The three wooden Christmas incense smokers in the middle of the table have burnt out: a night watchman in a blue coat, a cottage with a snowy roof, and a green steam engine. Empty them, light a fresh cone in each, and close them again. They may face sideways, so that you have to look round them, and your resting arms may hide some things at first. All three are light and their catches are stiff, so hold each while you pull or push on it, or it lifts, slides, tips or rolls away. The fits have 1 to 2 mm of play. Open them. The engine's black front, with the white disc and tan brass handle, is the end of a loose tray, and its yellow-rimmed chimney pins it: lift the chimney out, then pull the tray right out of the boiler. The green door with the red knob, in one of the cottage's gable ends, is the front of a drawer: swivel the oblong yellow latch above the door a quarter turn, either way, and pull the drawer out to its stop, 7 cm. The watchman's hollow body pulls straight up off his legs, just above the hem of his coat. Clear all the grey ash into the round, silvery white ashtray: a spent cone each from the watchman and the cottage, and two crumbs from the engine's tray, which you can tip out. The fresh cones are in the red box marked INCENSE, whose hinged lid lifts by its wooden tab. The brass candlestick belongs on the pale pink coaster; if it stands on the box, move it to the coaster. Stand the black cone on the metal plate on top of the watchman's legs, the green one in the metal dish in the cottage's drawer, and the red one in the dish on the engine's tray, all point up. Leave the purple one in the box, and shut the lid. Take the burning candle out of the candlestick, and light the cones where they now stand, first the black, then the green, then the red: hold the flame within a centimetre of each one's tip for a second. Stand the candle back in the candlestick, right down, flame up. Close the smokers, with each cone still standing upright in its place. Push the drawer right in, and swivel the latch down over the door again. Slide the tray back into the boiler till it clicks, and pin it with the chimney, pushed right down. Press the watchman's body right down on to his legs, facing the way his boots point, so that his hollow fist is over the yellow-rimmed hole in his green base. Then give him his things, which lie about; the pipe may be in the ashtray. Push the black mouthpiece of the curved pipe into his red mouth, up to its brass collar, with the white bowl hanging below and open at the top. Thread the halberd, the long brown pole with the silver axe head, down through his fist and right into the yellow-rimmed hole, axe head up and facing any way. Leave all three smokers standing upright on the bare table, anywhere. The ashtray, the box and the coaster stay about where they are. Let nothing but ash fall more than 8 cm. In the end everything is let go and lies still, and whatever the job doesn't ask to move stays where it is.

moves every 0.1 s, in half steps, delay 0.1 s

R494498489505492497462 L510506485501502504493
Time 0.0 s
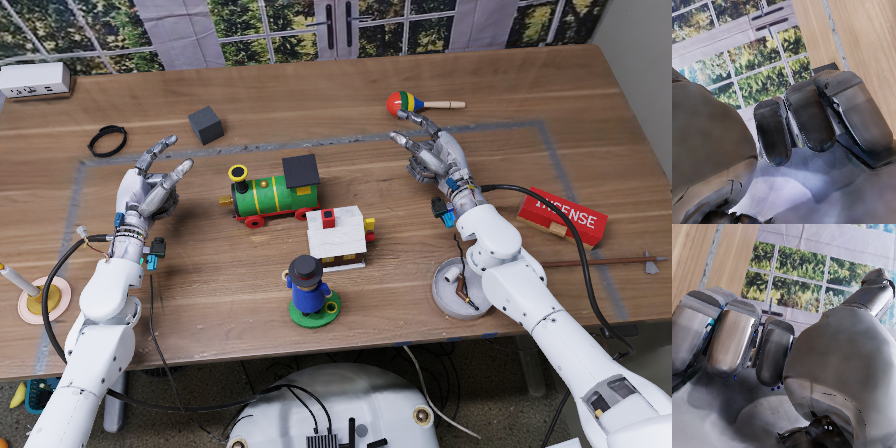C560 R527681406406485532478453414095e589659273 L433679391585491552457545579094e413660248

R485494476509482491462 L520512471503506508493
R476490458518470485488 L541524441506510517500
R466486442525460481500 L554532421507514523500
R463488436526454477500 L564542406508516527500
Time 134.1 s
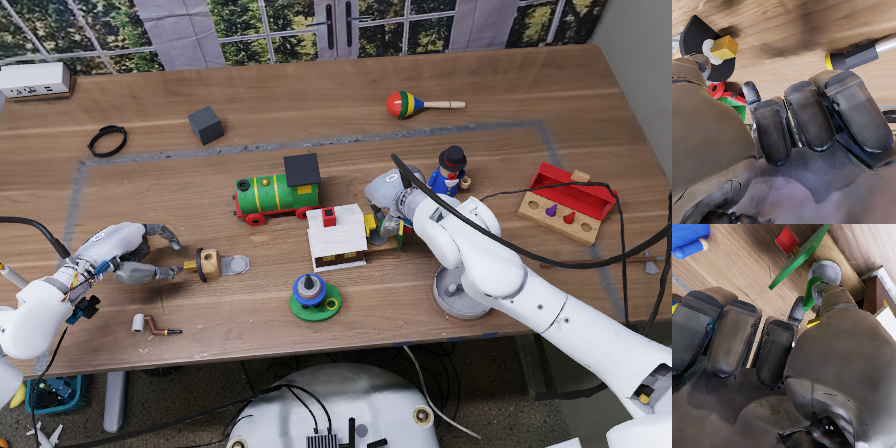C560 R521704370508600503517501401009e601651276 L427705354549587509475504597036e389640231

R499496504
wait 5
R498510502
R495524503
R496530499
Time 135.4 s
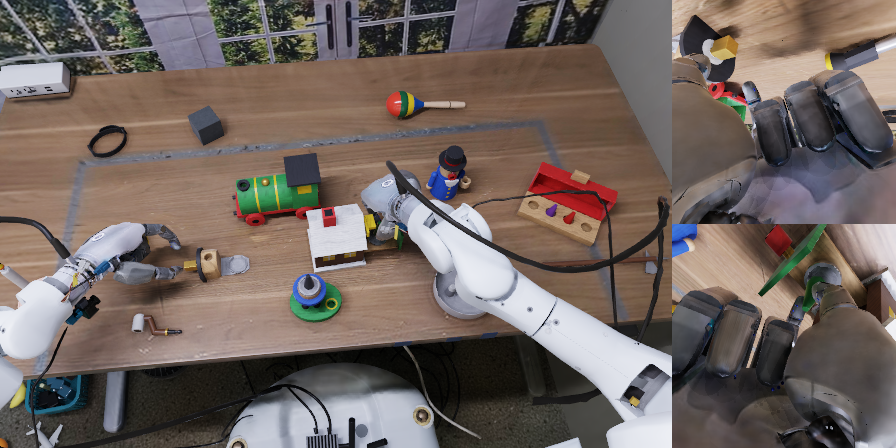C560 R520709371508600503516502401009e599652276 L427705354549587509475504597036e389640231

R499510494
R499504496
R499504496
R499504496
R499502496
hold
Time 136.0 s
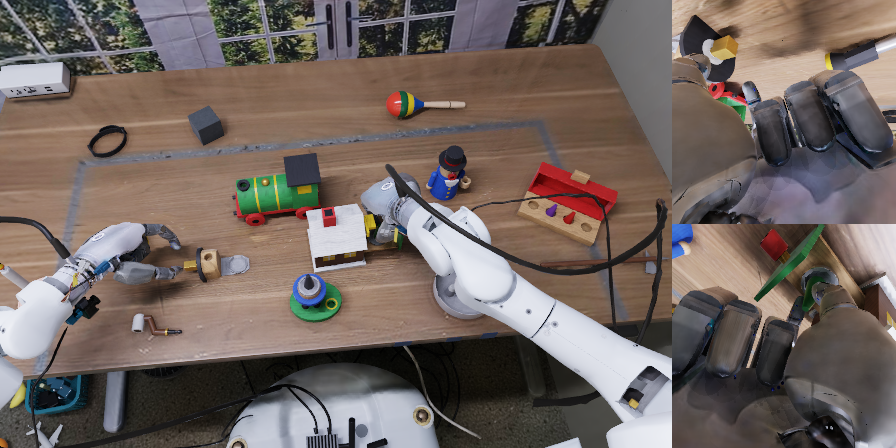C560 R520710371508600503516502401009e599653275 L427705354549587509475504597036e389640231

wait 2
R500500500500500502519
R500502500500500502519
R502500500500500500512
hold
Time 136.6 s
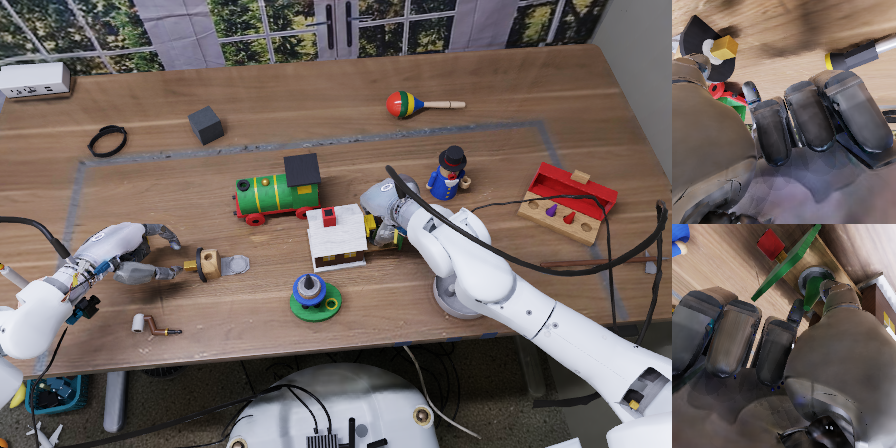C560 R519711370507600503517502401022e599653275 L427705354549587509475504597036e389640231

hold
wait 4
R508480503
R514462504
R533444507
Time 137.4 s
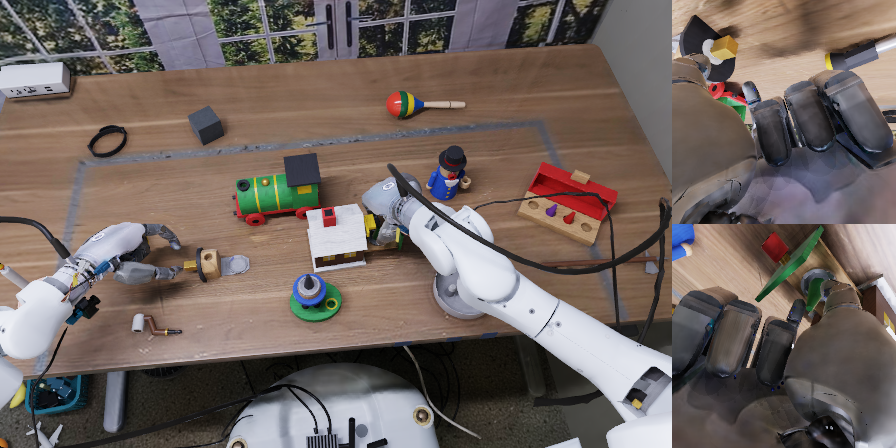C560 R521708370508600503517501401023e601651275 L427705354549587509475504597036e389640231

R549434507
R583440510
R605448512
R625468514
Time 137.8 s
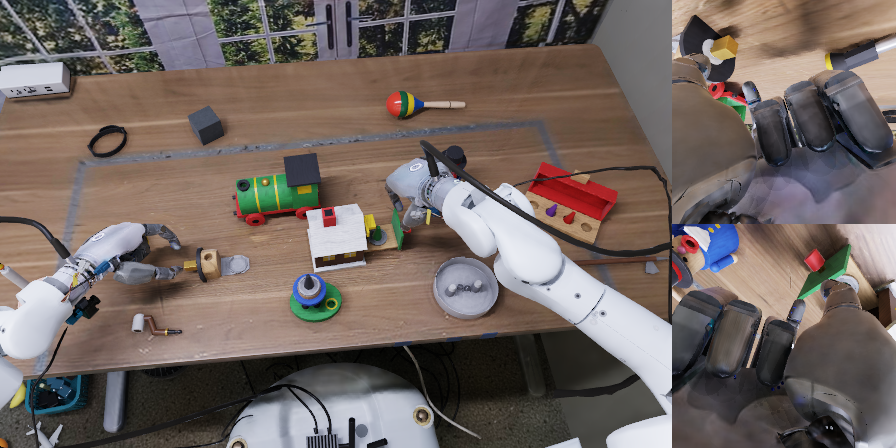C560 R536696372507600502517501402023e612642272 L427705354549587509475504597036e389640231

R629480515
R635494514
R636500512e544430464
R638502512e533444466
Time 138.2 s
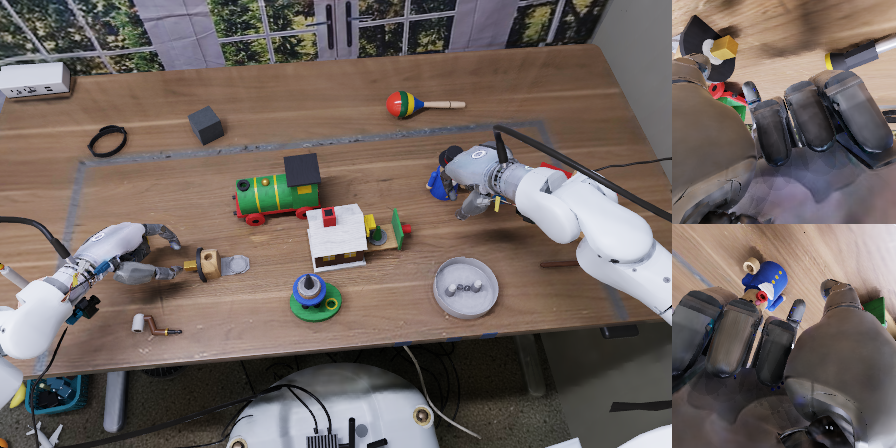C560 R558693374507600503518502402023e622630266 L427705354549587509475504597037e389640231

R638504512
R640506513
R640504513
R638512512
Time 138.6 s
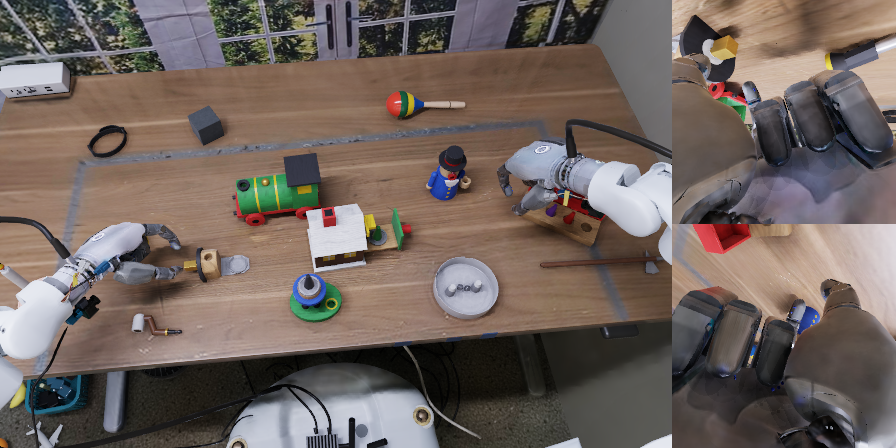C560 R584694376507600503518502402023e626622261 L427705354549587509475504597037e389640231

R636520512e499502506
R616534509e494514515
R593540512
R561536509
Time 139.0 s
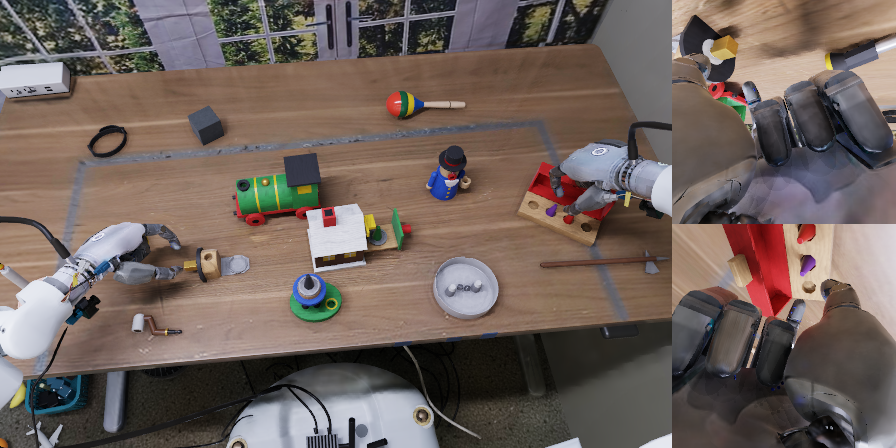C560 R609699378508600503517502402023e626621263 L427705354549587509475504597037e389640231

R544530504
R519514505
R508504503e496510501
Re496510497
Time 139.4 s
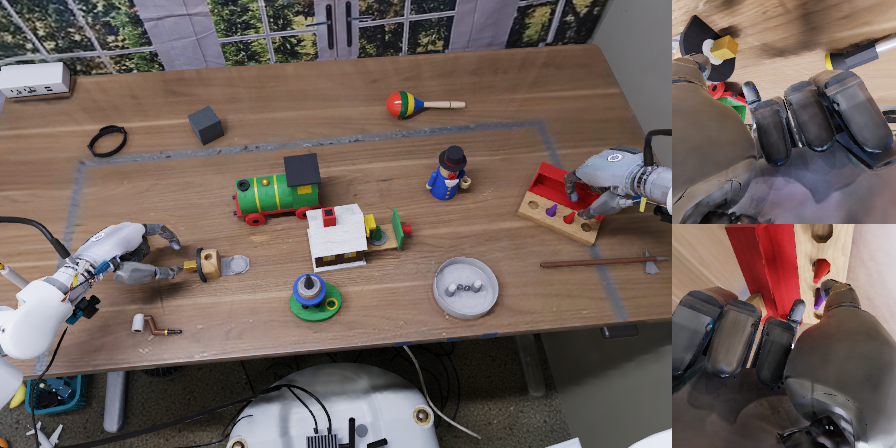C560 R615703379508600503517501401023e625622265 L427705354549587509475504597037e389640231

hold
R499496504
hold
hold
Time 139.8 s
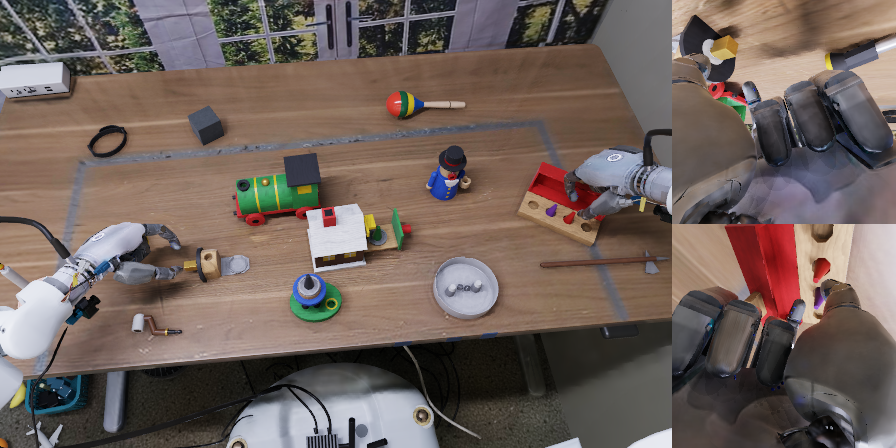C560 R615703379508600503517501401023e625623266 L427705354549587509475504597037e389640231

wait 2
R502514500500502500505
R504530501500502498505
R504544499
R502546498
R502538500
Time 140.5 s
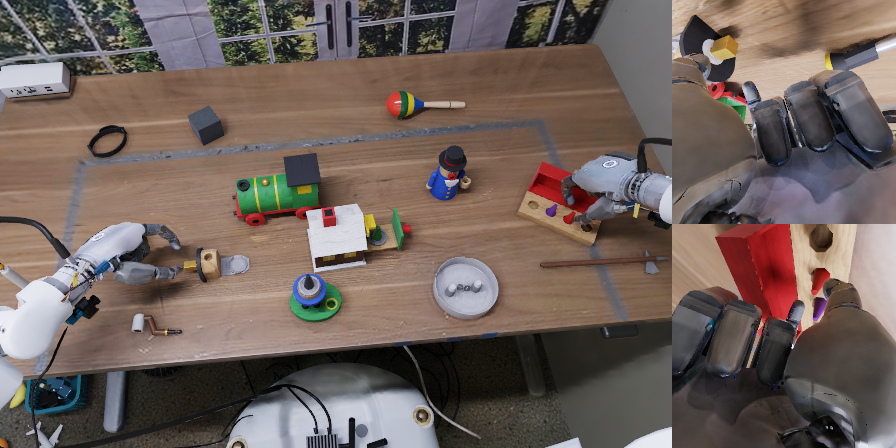C560 R616710379509600503516502401027e623626266 L427705354549587509475504597037e389640231

R500532500
R500518500
R500508500
hold
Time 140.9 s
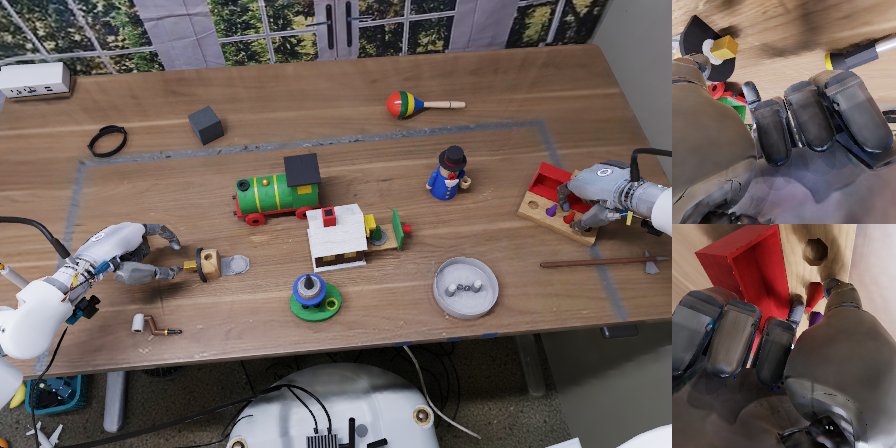C560 R616714379509600503516502401027e622628268 L427705354549587509475504597037e389640231

hold
hold
hold
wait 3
R500498498500502500472
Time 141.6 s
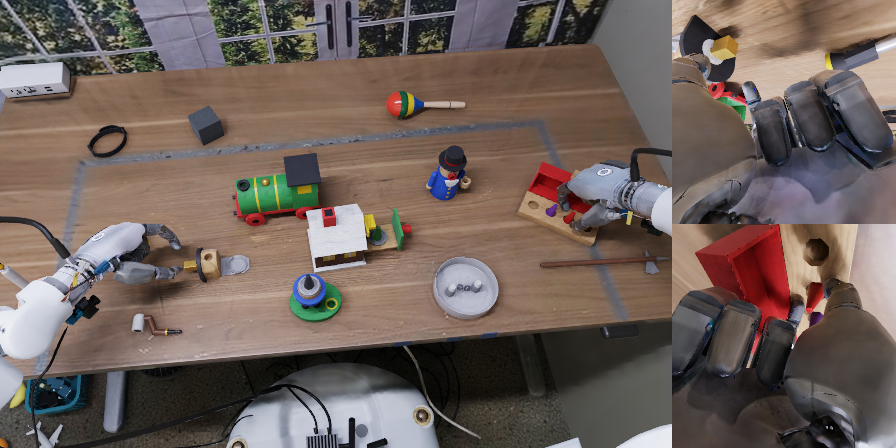C560 R616714379509600503516502401027e622628268 L427705354549587509475504597037e389640231

R500496498500502500472
R500496498500500502493
R500498498500500500493
R502498500500500500493
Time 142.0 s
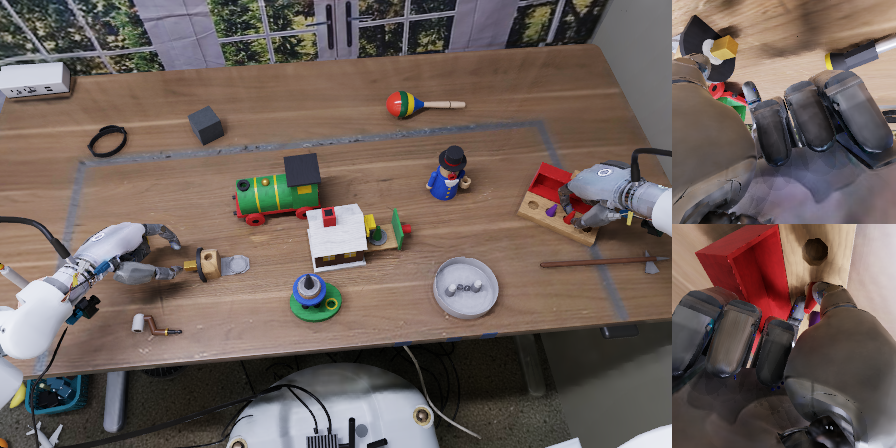C560 R616714379508600503515502401009e622628268 L427705354549587509475504597037e389640231

hold
hold
hold
hold
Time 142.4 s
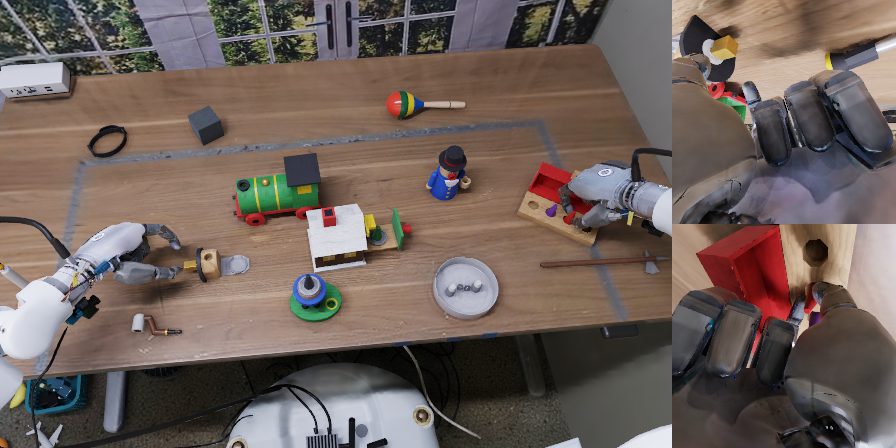C560 R616714379508600503515501401009e623627267 L427705354549587509475504597037e388639229

R500482500 L494492483500496498500
R500464500 L489482466502494498500
R495446495 L477470434503492496500
R490438488 L471460409503488494500
R467430463 L446466399503482492500
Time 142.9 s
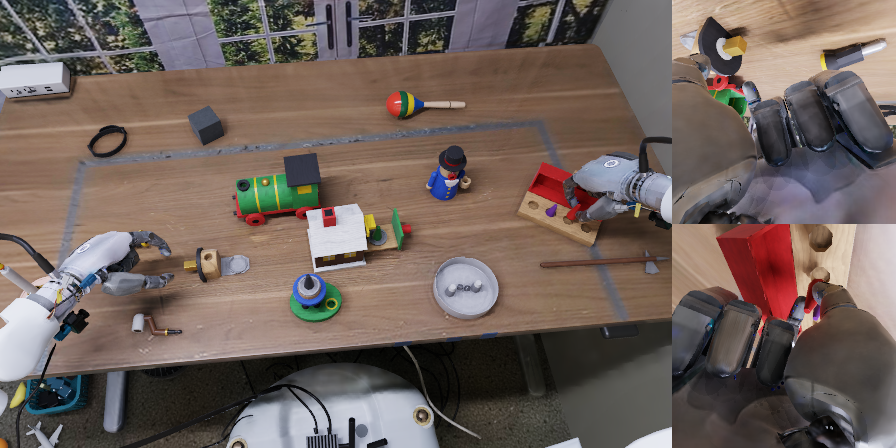C560 R615706379508600503515501401009e625624264 L424699347551585514470502596037e387635221

R448424442500496498493 L430472399504476488500
R432422427500492500493 L403484415504468484500
R432420429502494500493 L389492429507466483500
R423426436502494500493 L377500443509462481500
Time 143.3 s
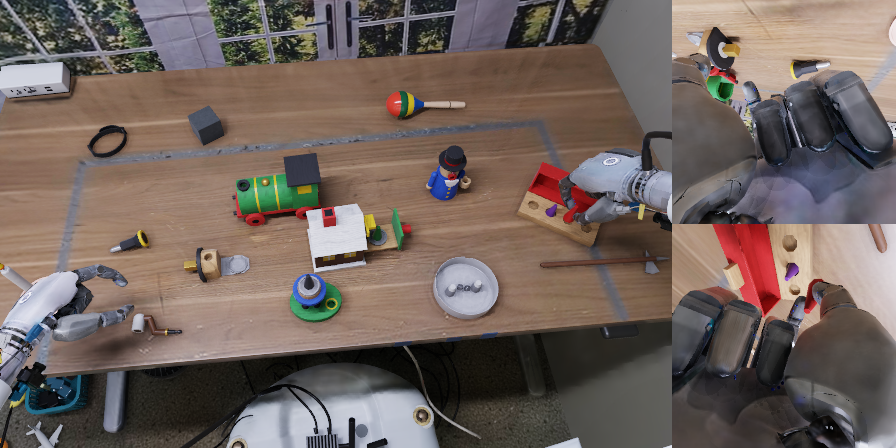C560 R604691367508600502518501402009e627621251 L409693330556579527455501589037e389629201

R410432440502494498493 L373504453509460481500
R394448450502492498493 L374506463509462481500
R383462458500490500493 L373504469509462481500
R375482469500490500493 L375502498509462481500
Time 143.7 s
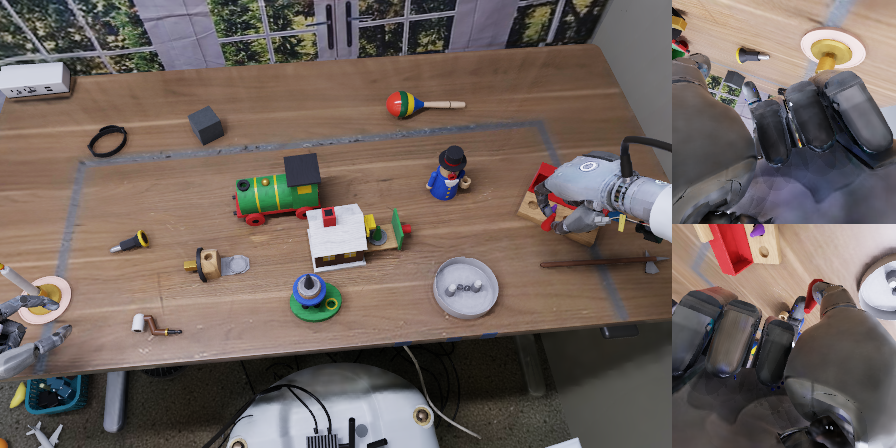C560 R586679357509600504521502402009e627622241 L385694321556568547433504574037e395632193

R370496475500490500493 L379500523511464483500
R366500476500490502493 L410498551508476489500
R368500478500490502493e497512550 L436500565505484493500
R368500478500490500493 L461494559505490495500
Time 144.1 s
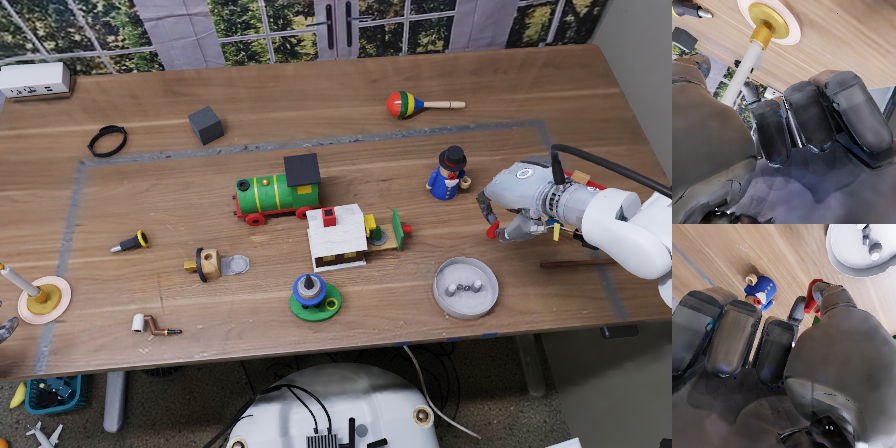C560 R561678353508600504526502404009e627623246 L363694326551560562419509559037e397638198

R365500480500490500493 L474496543503492496500
R366500478500488500493 L487500520
R368500476500488500493 L497500508
R368500478500490500493e449564598
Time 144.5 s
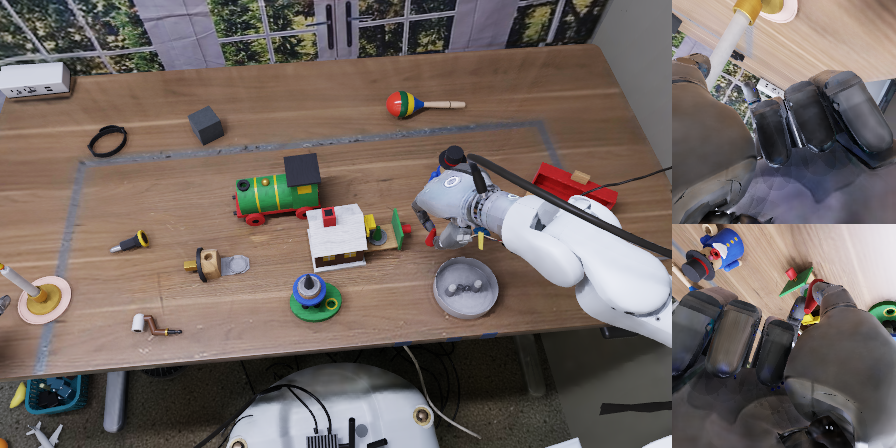C560 R535678349508600505531502405009e624625262 L359693333550558565417509555037e396641204

R364498478498490502493e423600586
R358498477497488504493
R363498480500488502493
R367504480500490500493
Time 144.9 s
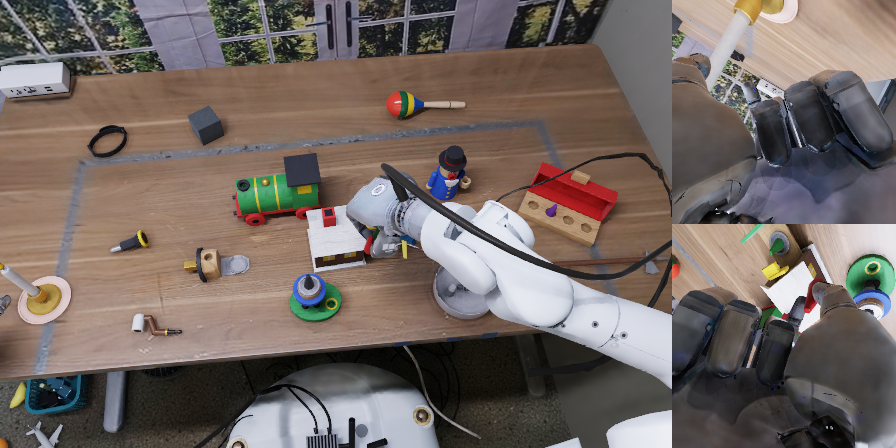C560 R506678346508600505537502407009e606643280 L359694333550558565417509555037e396641204

R369506483500490500493
R374524493498490500493
R378538504498492500493e402522546
R392558520498494500493e416512538
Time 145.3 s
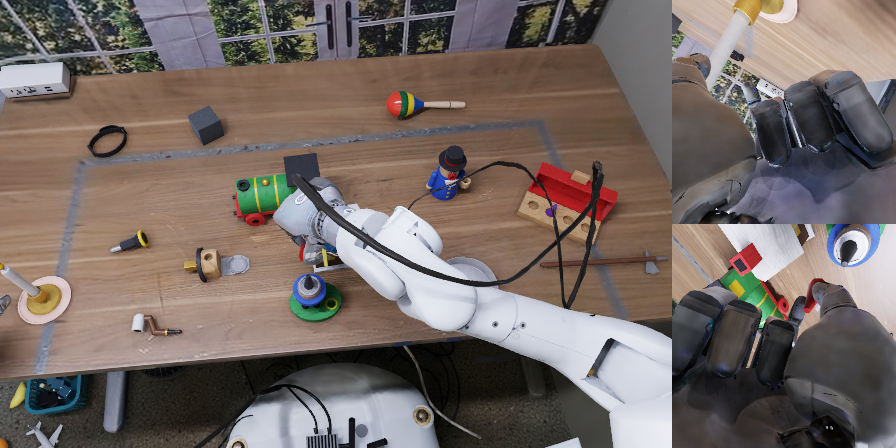C560 R484680344507600505542502409009e587653289 L359694333550558565417509555037e396641204

R402568532500492498493
R417582540500494498493
R425588545
R439582542498498498493
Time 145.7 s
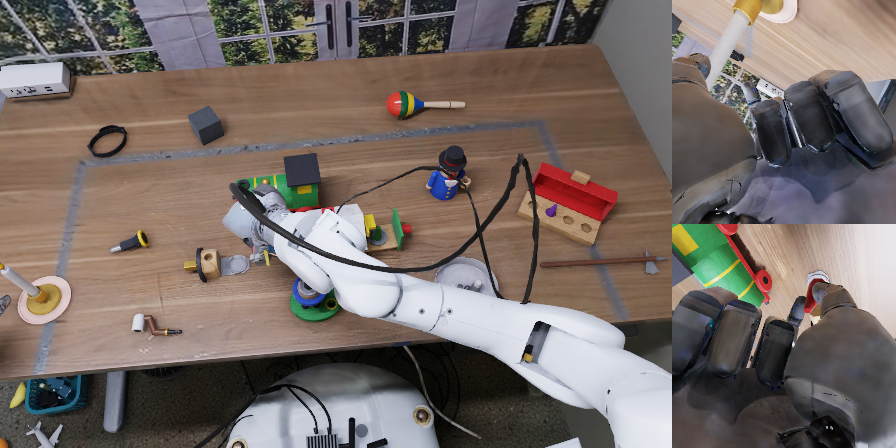C560 R461696353506600506546503411009e570655295 L359694333550558565417509555037e396641204

R446570537
R461548529498498498493
R475534519
R490516511
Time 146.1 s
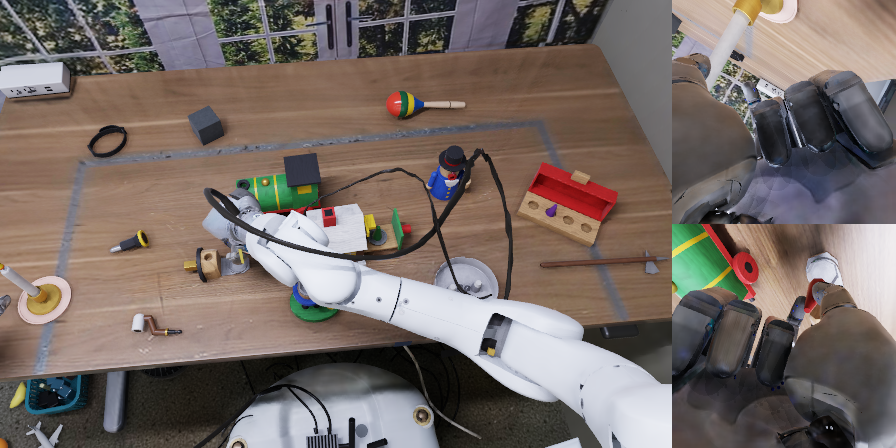C560 R453706358507600505548501412009e561655296 L359694333550558565417509555037e396641204

R498504502
hold
hold
R498512500
R496526497
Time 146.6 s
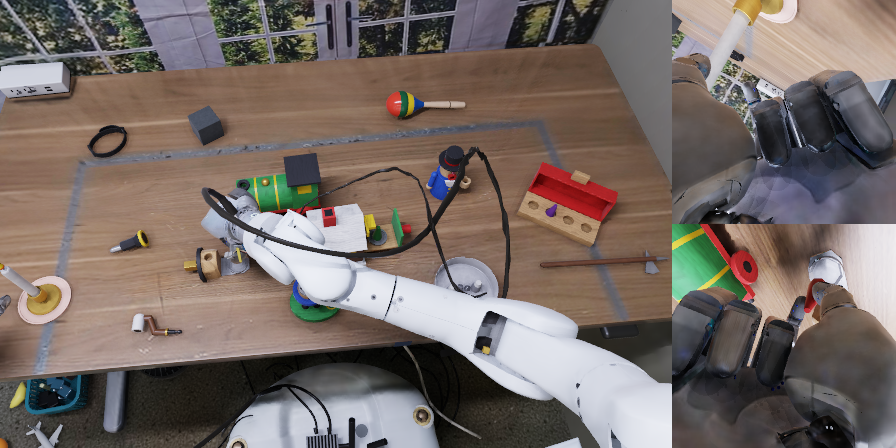C560 R452707359507600505548501412009e559655296 L359694333550558565417509555037e396641204

R499532496
R501532492
R501526494
R499522494
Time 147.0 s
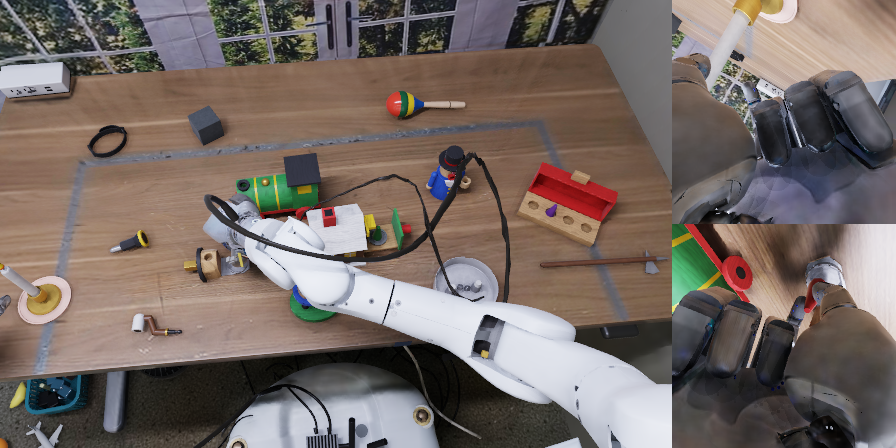C560 R452712359507600506548502412009e559655296 L359694333550558565417509555037e396641204

R499514496
R499506496
R499502496
R499502496
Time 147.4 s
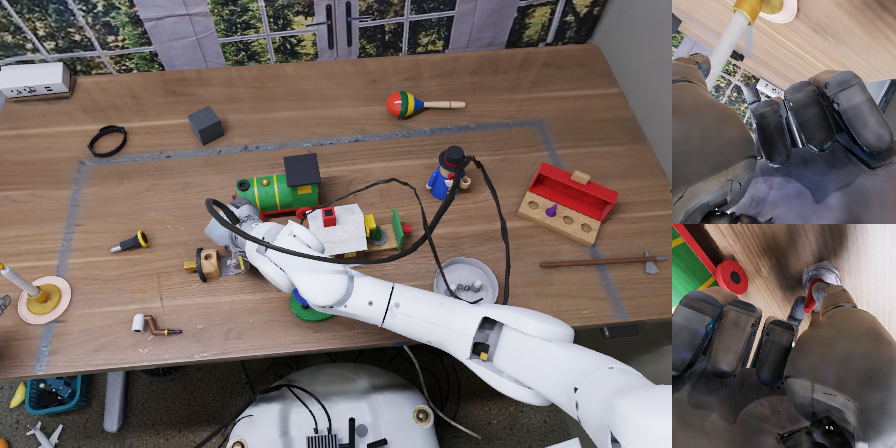C560 R452714359507600505548501412009e559656295 L359694333550558565417509555037e396641204

R501502496
R501502496
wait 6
R500500500500500500533
R500500500500500500533
R500500500500500500520
hold
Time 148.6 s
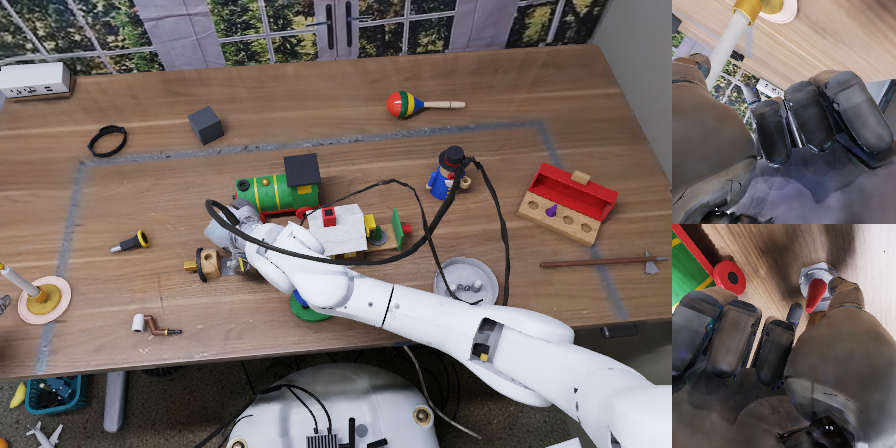C560 R452714358507600505548501412036e559656295 L359694333550558565417509555037e396641204

hold
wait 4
R511486508
R522470513
R537446522502502502500
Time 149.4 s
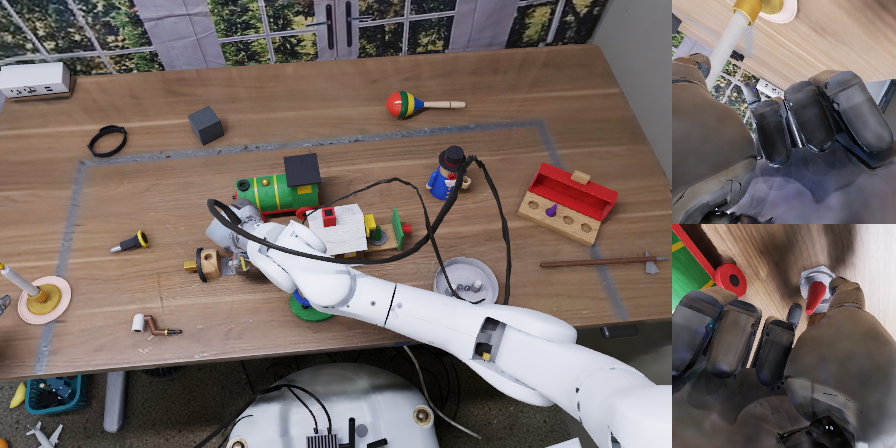C560 R454714358507600504548500412037e560655295 L359694333550558565417509555037e396641204

R545428525501504504500
R559410525499508506500
R567398524497510508500
R575394525497512510500
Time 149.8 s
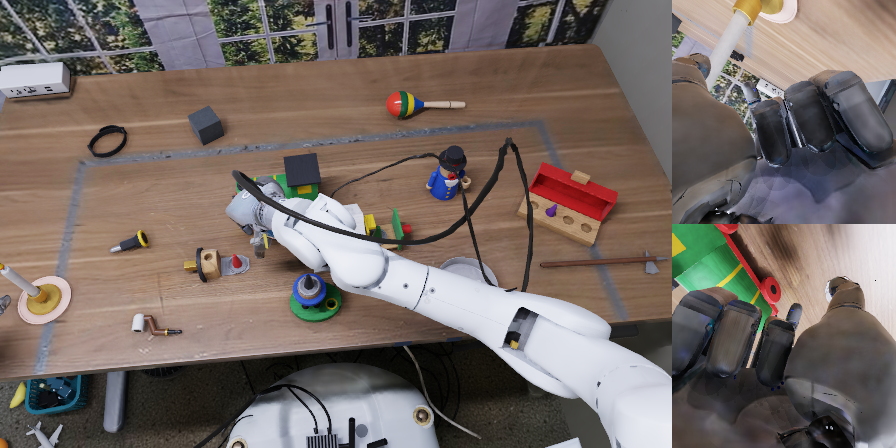C560 R465700362506600502545500411037e570653297 L359694333550558565417509555037e396641204

R579398524497512508500
R591412526497514510500
R599424527494516511500
R613448529493518509500
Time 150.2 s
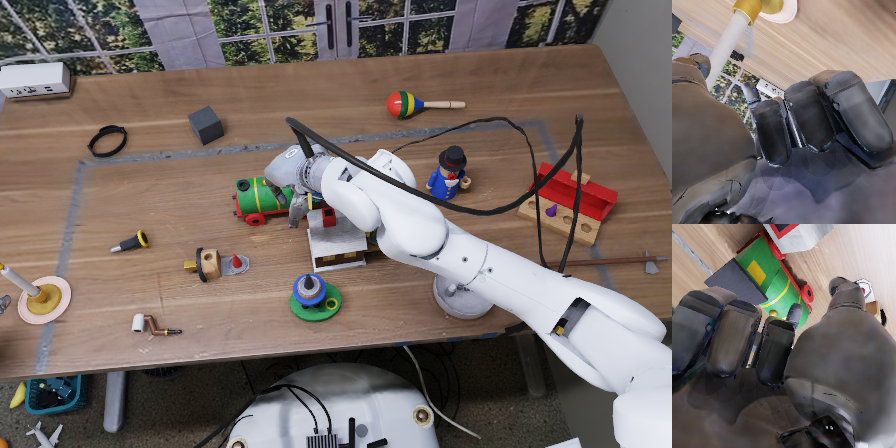C560 R483682366500600498536498407037e584649297 L359694333550558565417509555037e396641204

R619462532495518509500
R625480533494520511500e588466462
R625490531494520511500e583464456
R627496531493520509500
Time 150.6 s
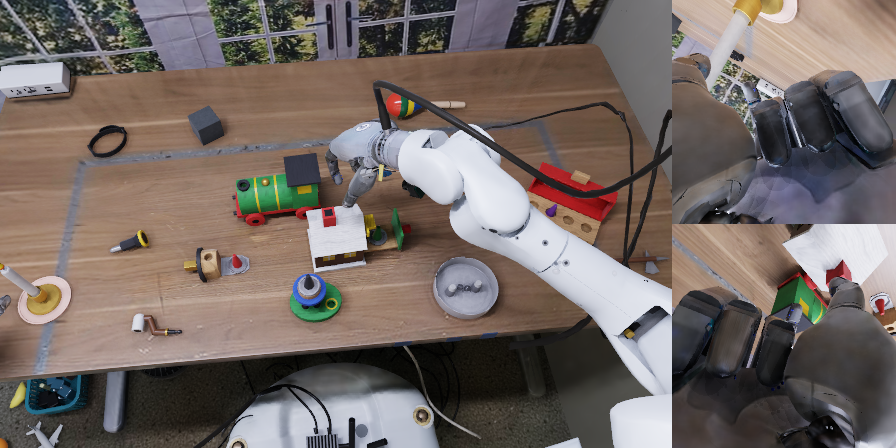C560 R507676371492599492525495403037e600643291 L359694333550558565417509555037e396641204

R627498531493520509500
R633498534493522509500
R633498532493522509500
R633498532493520509500
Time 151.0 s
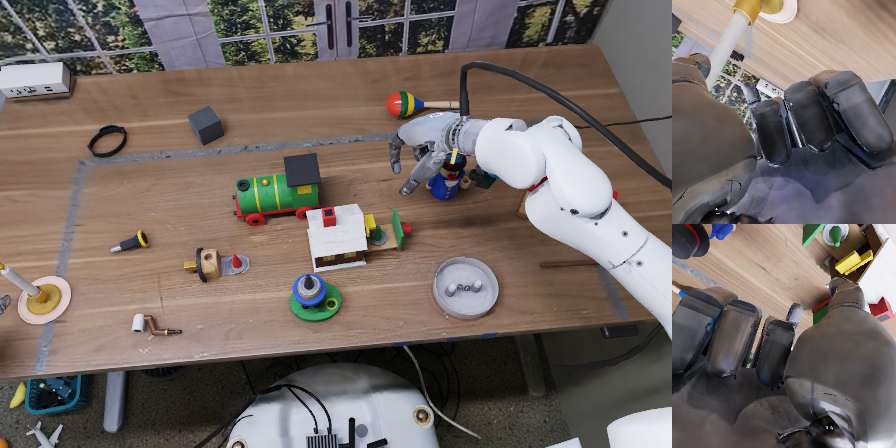C560 R531676376483598488513490401037e612637281 L359694333550558565417509555037e396641204

R633500532493520509500
R634500534491522509500
R633500532491522509500
R633498532493522509500
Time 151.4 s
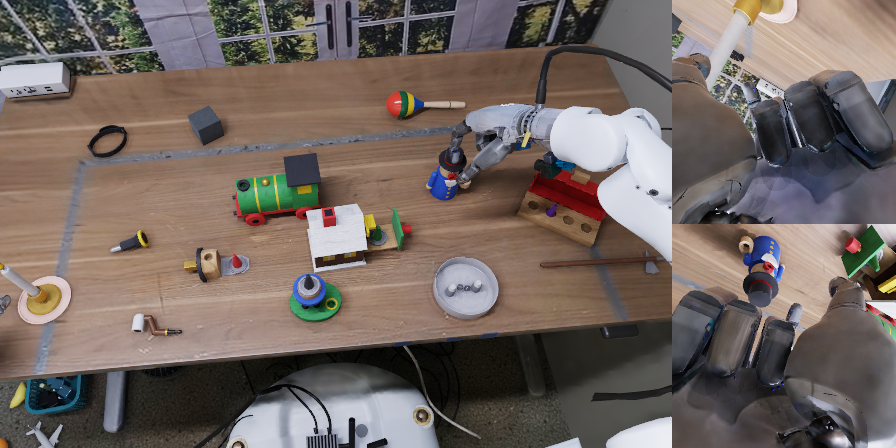C560 R556676382475595484500484401037e618632274 L359694333550558565417509555037e396641204

R633498530493520509500e517474492
R633502530491520509500e514474502
R635504532491522509500
R629514529492522511500
